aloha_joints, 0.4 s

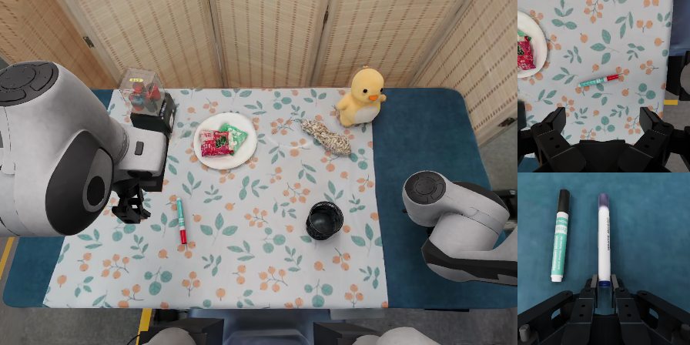R joints -46 11 23 -152 -85 151 97, 359 -437 36, 3 -47 -88, -100 -7 1, 13. L joints 1 -41 1 -153 -1 113 46, 332 257 309, 1 -2 -100, -100 -2 -1, 85. Camera 141 24 861, 40 2 -92, 3 -100 -1
[0.018, -0.712, 0.019, -2.673, -0.009, 1.969, 0.799, 1.00, -0.806, 0.192, 0.397, -2.662, -1.483, 2.635, 1.689, 0.15]

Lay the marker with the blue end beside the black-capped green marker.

[0.018, -0.712, 0.019, -2.673, -0.009, 1.969, 0.799, 1.00, -0.802, 0.235, 0.386, -2.641, -1.560, 2.607, 1.769, 0.01]
